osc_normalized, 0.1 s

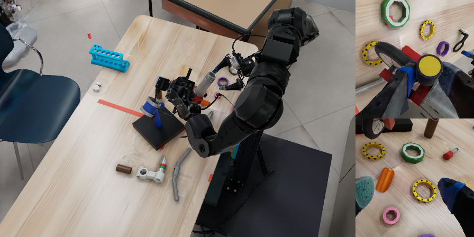R 196 -197 91, 73 60 -34, 67 -71 20, 66. L 276 -74 136, 7 -65 -76, -8 -76 65, 22. Camera -20 739 1240, 21 -52 -83, -93 -38 0

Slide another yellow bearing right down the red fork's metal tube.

[0.062, -0.030, -0.089, 0.027, 0.123, -0.111, -0.45, 0.000, 0.000, 0.000, 0.000, 0.000, 0.000, 1.00]
